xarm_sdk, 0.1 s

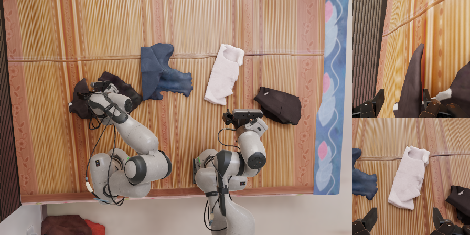R 346 -350 386, 45 -2 -89, 0 -100 2, 89. L 407 461 94, 15 81 -56, 10 -58 -81, 66. Camera 460 -15 1603, -12 -4 -99, 1 -100 4
right.set_servo_cartesian([346.4, -350.1, 386.3, 178.7, -26.9, 0.5])
right.set_gripper_position(850)
left.set_servo_cartesian([407.2, 460.6, 94.5, -124.8, -9.6, -3.7])
left.set_gripper_position(627)

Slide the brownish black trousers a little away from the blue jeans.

left.set_servo_cartesian([413.9, 476.2, 89.3, -124.7, -10.2, -4.8])
left.set_gripper_position(632)
